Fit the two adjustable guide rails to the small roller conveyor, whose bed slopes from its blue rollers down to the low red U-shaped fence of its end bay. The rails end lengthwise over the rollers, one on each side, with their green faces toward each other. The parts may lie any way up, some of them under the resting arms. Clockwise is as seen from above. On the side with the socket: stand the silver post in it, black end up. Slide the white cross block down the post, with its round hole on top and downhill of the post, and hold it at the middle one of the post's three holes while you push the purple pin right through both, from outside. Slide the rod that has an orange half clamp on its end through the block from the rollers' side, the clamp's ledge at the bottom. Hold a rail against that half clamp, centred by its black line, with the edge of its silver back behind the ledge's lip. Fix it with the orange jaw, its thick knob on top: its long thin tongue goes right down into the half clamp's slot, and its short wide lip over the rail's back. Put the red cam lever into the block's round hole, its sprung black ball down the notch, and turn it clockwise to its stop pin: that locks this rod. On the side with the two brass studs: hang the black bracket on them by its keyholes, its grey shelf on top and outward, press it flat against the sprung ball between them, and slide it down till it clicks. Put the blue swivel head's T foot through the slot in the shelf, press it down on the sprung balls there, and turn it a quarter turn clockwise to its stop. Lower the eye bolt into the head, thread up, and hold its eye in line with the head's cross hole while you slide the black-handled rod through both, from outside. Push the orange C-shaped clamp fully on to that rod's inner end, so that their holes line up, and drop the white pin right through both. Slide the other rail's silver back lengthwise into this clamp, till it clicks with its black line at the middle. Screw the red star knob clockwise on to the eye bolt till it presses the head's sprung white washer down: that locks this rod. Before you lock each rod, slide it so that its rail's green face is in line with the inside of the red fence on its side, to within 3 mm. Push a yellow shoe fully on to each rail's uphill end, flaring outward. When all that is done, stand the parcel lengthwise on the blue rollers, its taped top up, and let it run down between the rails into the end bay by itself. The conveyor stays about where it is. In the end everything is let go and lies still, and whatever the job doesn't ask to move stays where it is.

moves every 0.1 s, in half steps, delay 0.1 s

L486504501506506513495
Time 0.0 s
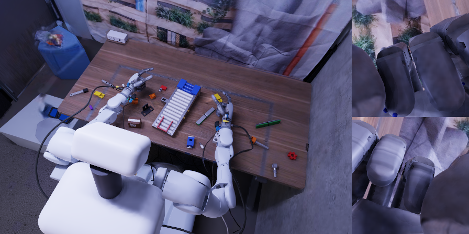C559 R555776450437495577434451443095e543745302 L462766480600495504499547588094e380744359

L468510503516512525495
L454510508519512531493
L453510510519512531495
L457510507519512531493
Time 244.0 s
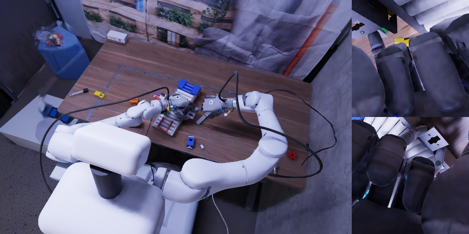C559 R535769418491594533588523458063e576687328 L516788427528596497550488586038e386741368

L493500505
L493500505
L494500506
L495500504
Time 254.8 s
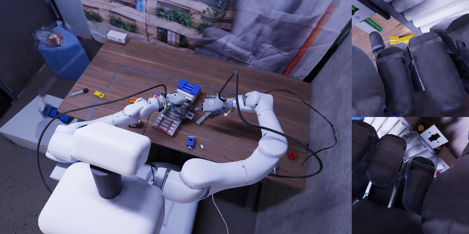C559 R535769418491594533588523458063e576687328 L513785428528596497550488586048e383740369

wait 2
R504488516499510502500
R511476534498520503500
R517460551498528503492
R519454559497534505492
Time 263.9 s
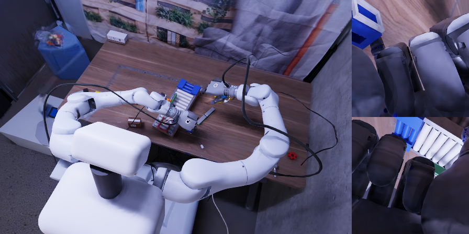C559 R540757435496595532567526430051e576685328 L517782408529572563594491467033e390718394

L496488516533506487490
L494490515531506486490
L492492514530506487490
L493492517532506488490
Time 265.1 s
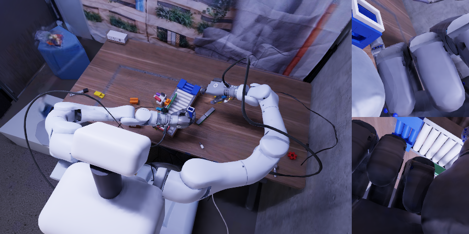C559 R540757435496595532567526430051e576685328 L516771422550499586586496450033e375722385

L495524504507502499490
L499522502505500499490
L502518501
L502520501504502498490
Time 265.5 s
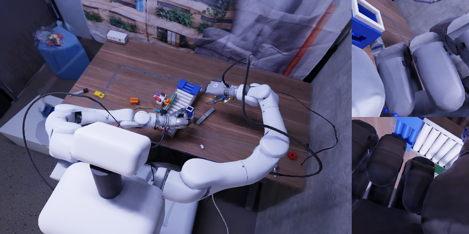C559 R540757435496595532567526430051e576685328 L515774424551492586586498449033e375724383

L502516501
L501514498
L502508497
L502502497
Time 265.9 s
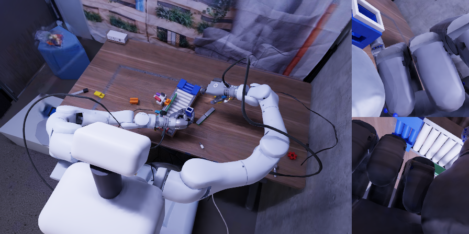C559 R540757435496595532567526430051e576685328 L515777425551490585585498448033e376725383

L502502497
L502502497
L502502497
L502502497
L502502497
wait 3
R494510490491510508500
R490520478483518518500
R491532467479520520505
R493536464479520520505
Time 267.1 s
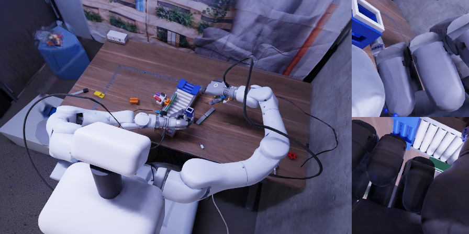C559 R539757433490596526559526423051e577686327 L515777425552490585585498448033e376725383

R491534467477520519505
R493536468477520519500
R491534467477518519500
R492534466476518518500
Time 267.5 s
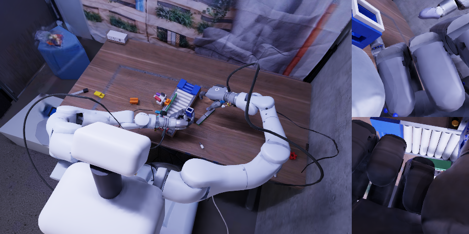C559 R537762428480597515545523414055e577689323 L515777425552490585585498448033e376725383

R491532467475518520505
R493532468475518520505
R498526478484510512500
R499524481486510508500
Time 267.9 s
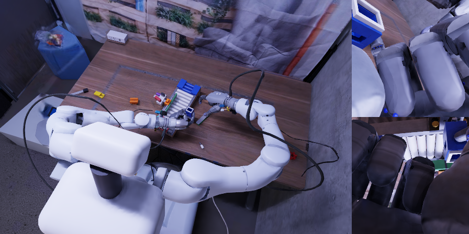C559 R535767423466594502530513406059e578691320 L515777425552490585585498448033e376725383

R494518483484510512500
R494520478484510512500
R499516486490506506500
R498514487490506506506
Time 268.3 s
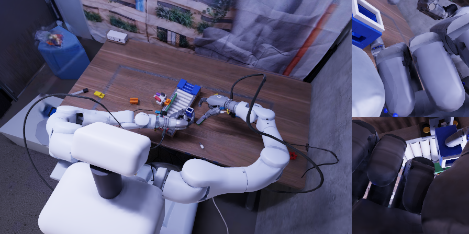C559 R534769420460591496523506403059e578693319 L515777425552490585585498448033e376725383

R495512488489506507506
R497516485489506507500
R497518485488508509500
R499516486489508507500
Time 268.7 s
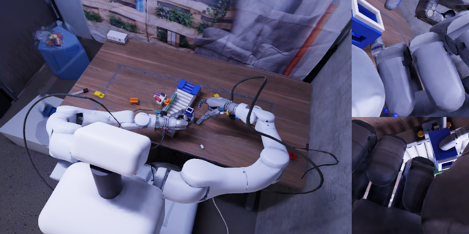C559 R533770418454589492519501402064e578693319 L515777425552490585585498448033e376725383

R501512489494504503500
R501506494
R500504496
R499504497
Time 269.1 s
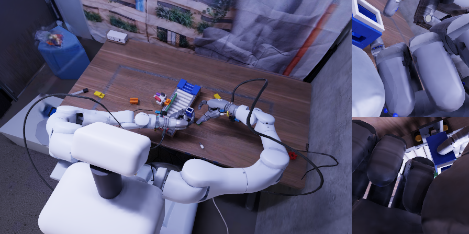C559 R533772417452587490517498401064e578694318 L515777425552490585585498448033e376725383

R499504497
R499504497
R499504497
R499504497
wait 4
L500502500
L502504501503502499490
L501506503
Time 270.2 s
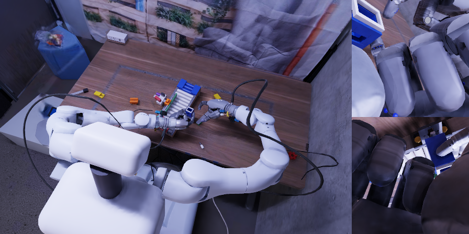C559 R533772417452587490517498401064e578694318 L515777425552490585585498448033e376725383

L501508503500504500490
L501504503
hold
hold
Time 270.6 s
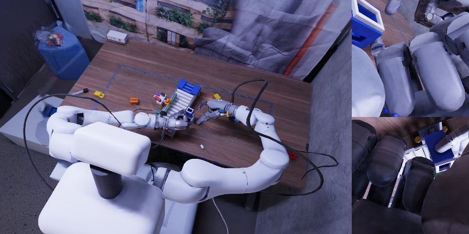C559 R533772417452587490517498401064e578694318 L515779425554489584584498446033e377726383

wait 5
L499502502500496500490
L497506501500492500490
L498506499500494500490
L500506496
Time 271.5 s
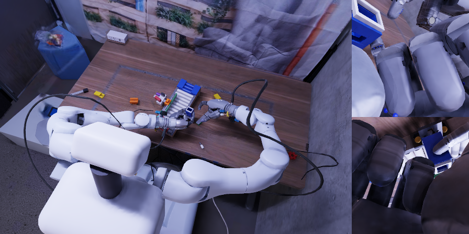C559 R533772417452587490517498401064e578694318 L515778426551489585586498448033e377726382

L501506498
L500504500
L500504500
L500506500
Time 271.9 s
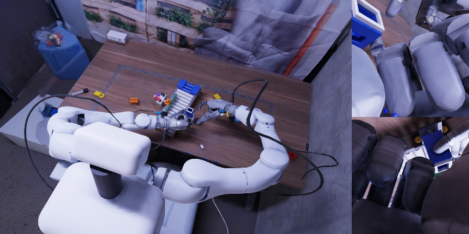C559 R533772417452587490517498401064e578694318 L516778425551488585586498448033e378727382

L498506499
L497506498
L497506498
L495506497
L495506497
L494506499
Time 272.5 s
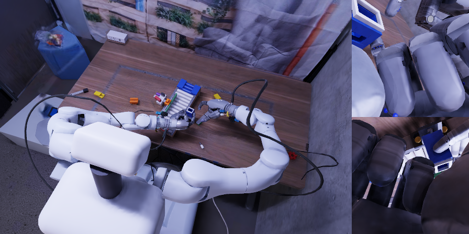C559 R533772417452587490517498401064e578694318 L516779425551488585586498448033e378727382

L495504501
L494504503
L495504504
L498504503
L499506502
L499506502
L499508502
L496512502
L496510502
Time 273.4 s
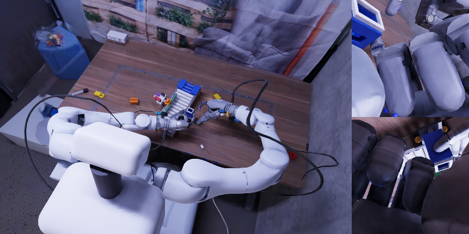C559 R533772417452587490517498401064e578694318 L516779425551488585586497448033e378727382

L495510504
L495510504
L495510504
L495510504
L495510504
L496510502
L496510502
L494510503
L494510503
L494510503
L494510503
L494510503
L495508501
L495504501501498505490
L495500501
L496496500502498504490
